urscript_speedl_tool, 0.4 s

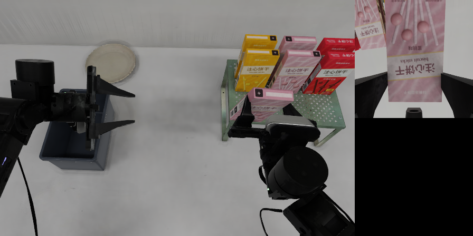R 181 449 284, 2 5 100, -99 -12 2, 76. L -103 456 274, 97 23 10, 0 41 -91, 50. Camera 784, -1 88 48, 100 1 0

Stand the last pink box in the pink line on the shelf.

speedl(in_tool([0.030, -0.230, 0.112, 0.14, 0.35, -0.19]), a=5) # right
rq_move(55) # right
speedl(in_tool([0.001, -0.001, -0.021, 0.00, 0.00, 0.00]), a=5) # left
rq_move(110) # left
